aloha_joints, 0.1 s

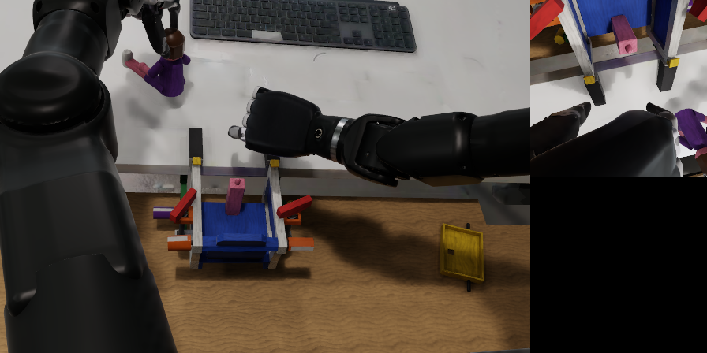R joints -84 -15 115 24 -21 17 -14, 528 100 72, 45 12 -89, 7 98 16, 62, tips -22 77 170, -24 153 176, -27 102 120, -46 104 116, -64 103 111. L joints -81 27 -73 69 -2 -11 -29, 645 234 127, -4 -25 -97, 99 -14 0, 35, tips -6 88 165, -5 143 176, 7 99 121, 26 105 118, 44 109 116. Camera 8 192 713, 57 -13 -81, -2 -99 14
[-1.407, 0.471, -1.271, 1.201, -0.028, -0.189, -0.499, 0.37, -0.006, 0.088, 0.165, -0.005, 0.143, 0.176, 0.007, 0.099, 0.121, 0.026, 0.105, 0.118, 0.044, 0.109, 0.116, -1.473, -0.268, 2.010, 0.417, -0.359, 0.302, -0.248, 0.65, -0.022, 0.077, 0.170, -0.024, 0.153, 0.176, -0.027, 0.102, 0.120, -0.046, 0.104, 0.116, -0.064, 0.103, 0.111]

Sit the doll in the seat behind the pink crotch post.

[-1.367, 0.602, -1.264, 0.838, -0.033, -0.037, -0.499, 0.00, -0.006, 0.088, 0.165, -0.005, 0.143, 0.176, 0.007, 0.099, 0.122, 0.026, 0.105, 0.118, 0.044, 0.109, 0.116, -1.424, -0.365, 1.926, 0.304, -0.368, 0.351, -0.251, 0.63, -0.022, 0.077, 0.170, -0.024, 0.154, 0.176, -0.027, 0.102, 0.120, -0.046, 0.104, 0.116, -0.064, 0.103, 0.111]
